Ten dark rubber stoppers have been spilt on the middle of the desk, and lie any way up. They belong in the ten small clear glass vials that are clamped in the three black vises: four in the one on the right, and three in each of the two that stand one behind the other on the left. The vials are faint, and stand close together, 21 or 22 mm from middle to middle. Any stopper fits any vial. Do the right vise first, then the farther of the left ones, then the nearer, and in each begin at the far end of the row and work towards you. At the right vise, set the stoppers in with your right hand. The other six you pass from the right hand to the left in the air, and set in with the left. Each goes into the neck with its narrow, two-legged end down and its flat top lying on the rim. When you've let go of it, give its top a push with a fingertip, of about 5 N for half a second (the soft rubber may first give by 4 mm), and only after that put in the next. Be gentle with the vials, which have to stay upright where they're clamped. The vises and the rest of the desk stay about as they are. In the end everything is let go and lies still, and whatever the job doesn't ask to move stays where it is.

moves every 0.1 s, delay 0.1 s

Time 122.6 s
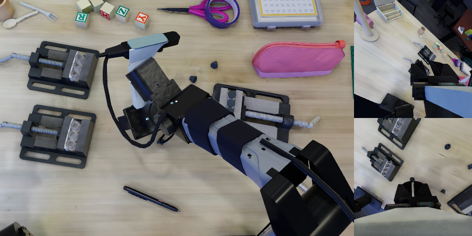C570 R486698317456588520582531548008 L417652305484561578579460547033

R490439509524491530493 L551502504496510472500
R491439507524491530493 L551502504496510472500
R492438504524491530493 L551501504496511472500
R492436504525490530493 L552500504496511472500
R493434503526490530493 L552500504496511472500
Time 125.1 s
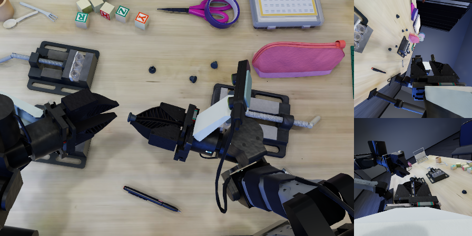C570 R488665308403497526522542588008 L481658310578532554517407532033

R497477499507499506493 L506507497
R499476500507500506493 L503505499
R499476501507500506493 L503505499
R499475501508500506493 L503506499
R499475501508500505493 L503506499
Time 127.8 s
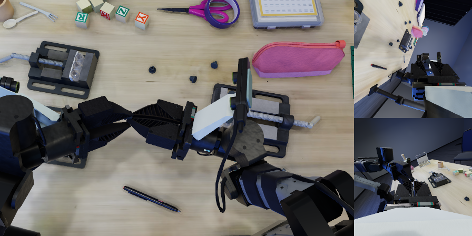C570 R487659308403491524519537591008 L487662308582534547518408535033

L500492503
L500492503
L500492503
L500492503
L500492502
L500495501
L500498501
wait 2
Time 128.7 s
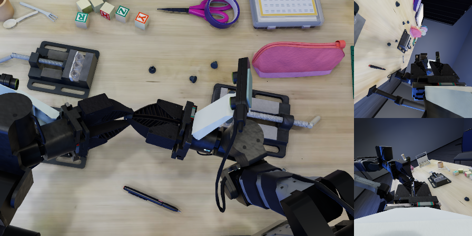C570 R487659308403491524519537591008 L487660308582533547518407533033

L498500502
L496500503500499500500
L496500503
L497501502
L498501502
L498501502
L498501502
L498500501
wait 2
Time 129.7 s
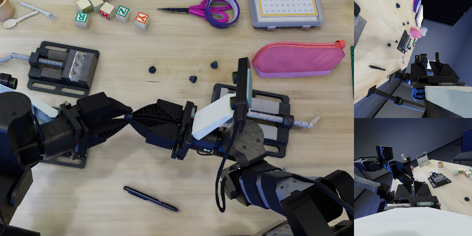C570 R487659308403491524519537591008 L487660309581533548518407533033

hold
hold
L500500499500500501477
L500500499500500501477
L500501499500500501488
R500502499 L501499500500500500495
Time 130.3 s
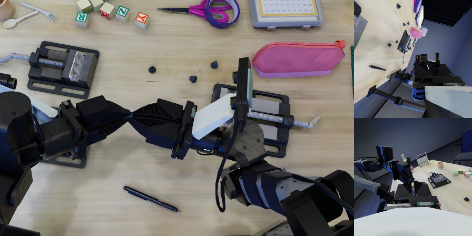C570 R487659308403490524519537591008 L486660309581533548518408534015

R500502499 L501499500500500500495
R500502499 L501499500500500500495
R500502499 L500499500500500500505
R500502500
R500502500
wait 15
R500501499500500499525
R500501500500500499525
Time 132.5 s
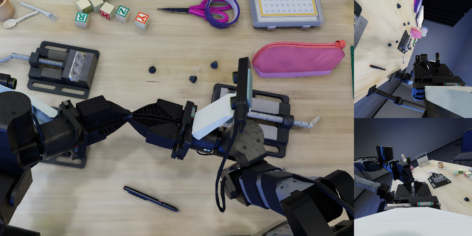C570 R487659308403491524519537591014 L486660309581534548518408534015

R500501500500500500518
R501496499 L500504499
R500495498503500501500 L500505499
R501493498504500501500 L500505499
R511504496500500498500 L490510503500501504500
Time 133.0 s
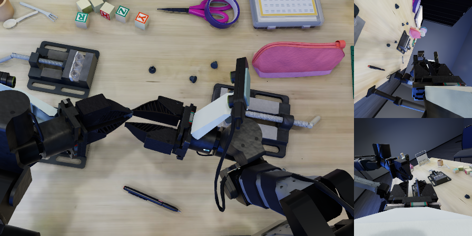C570 R487661308403493524520539590032 L487659309581533548518407533015

R522515494497501495500 L480515507500502508500
R521516492496500495500 L482515505499503508500
R524520495496503491500 L484511508502504513500
R526524498496506488500 L485508511505506516500
R522521498497505489500 L488506509504505514500
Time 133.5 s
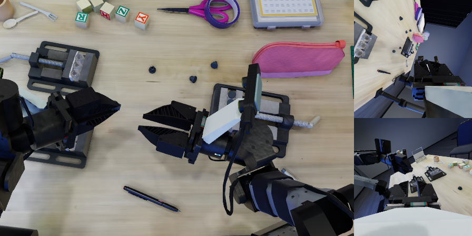C570 R494665308404499529527540588032 L480661315577539550527408529015

R518527500498506485500 L485511513504504516500
R515535501499507481500 L483516515504504519500
R515539504501508477500 L479518524506503523500
R514540508502509474500 L476519527507502525500
R512544510501508472500 L476521526508502526500
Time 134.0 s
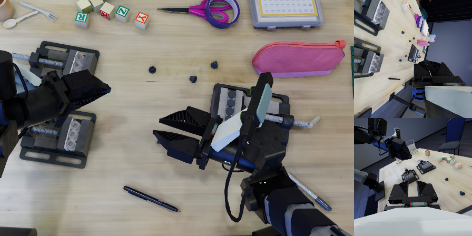C570 R501673308409516538541530586032 L475662324571549551547413517015

R509540511502506471500 L476522526508502527500
R506537509503503471500 L476523527507502527500
R505536507503501471500 L476523528507502527500
R503536508503499472500 L476523528507502527500
R502534508503498473500 L477523527508501527500
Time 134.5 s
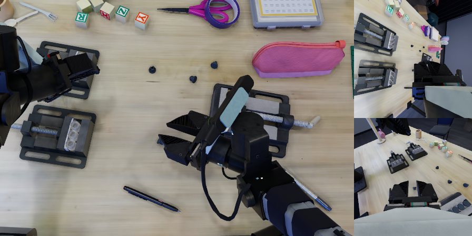C570 R504691311423547544553510584032 L467667337555561557573432503015

R500531508503497477500 L477523528508501527500
R498527508503496481500 L479521530510501527500
R499526505501496486500 L480517534512502527500
R499524502500497489500 L481515535513502527500
R498512503501498494500 L481515537514502527500
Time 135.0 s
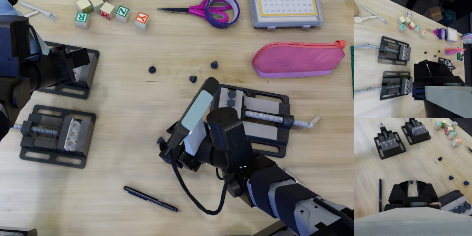C570 R505705311435565539550498586032 L460676346537570562590457495015

R496502504502498498500 L481514537514502527500
R496495506503499500500 L482516536514501526500
R495493506503499501500 L484517534514501526500
R495493506 L487520527511501522500
R495493506 L488524519507500517500
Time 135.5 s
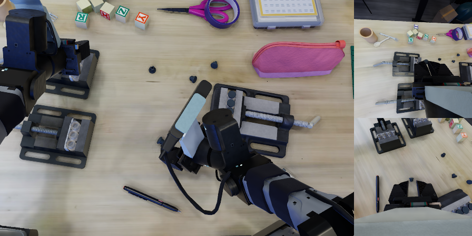C570 R505707311437567538549496587032 L456681358520568571598487486015

R495493506 L489527511504500514500
R495493505 L490527505501499511500
R496494504 L493526500499499508500
R497497502 L495524498499499506500
L495524496498498505500
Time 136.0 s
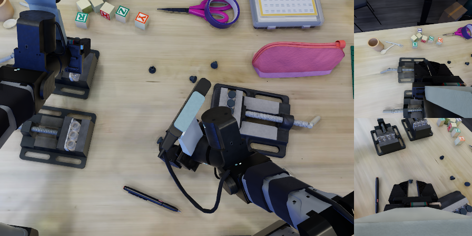C570 R504706312436566540549495587032 L454685362514566574599498484015

L495526495496498504500
L496526494496498504500
L496526493496498504500
L496524493496498503500
L496521494496498503500
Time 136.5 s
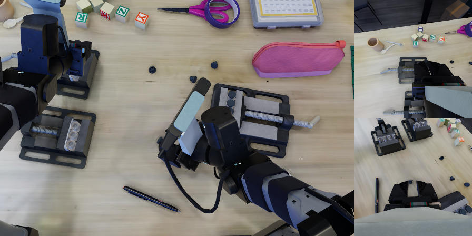C570 R504706312436566540549495587032 L454689362513566574599500483015

L495519494496498503500
L495518494496498503500
L496518494496498502500
L496518494496498502500
L496516494497498502500
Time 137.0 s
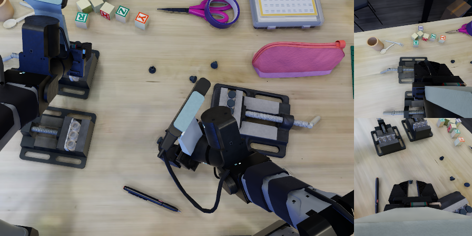C570 R504706312436566540549495587032 L453691362512567573599501484015

L497511495
L499503499
hold
L500498501
L501499501
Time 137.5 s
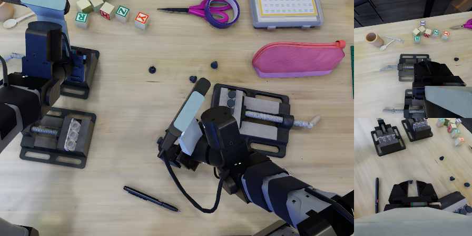C570 R504706312436566540549495587032 L452694360510569572599502485015

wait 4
L502502499499501500500
L504504497
L505505496498502500500
L504505496
L501506496
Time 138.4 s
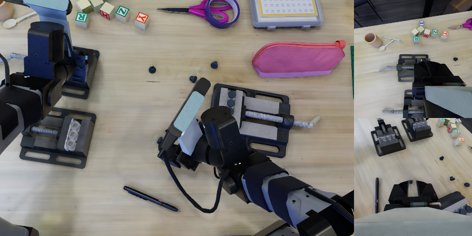C570 R504706312436566540549495587032 L454694360510569572599502484015

L501506497
L501505497
L501505497
L501503497
L501503497
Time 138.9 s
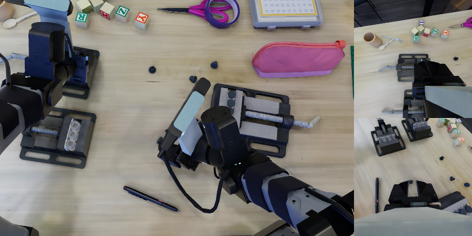C570 R504706312436566540549495587032 L454695360510569571599502484015

L501502498
L501501499
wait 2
L499501501499500499500
L496501503499499499500
L495501503
L497499503
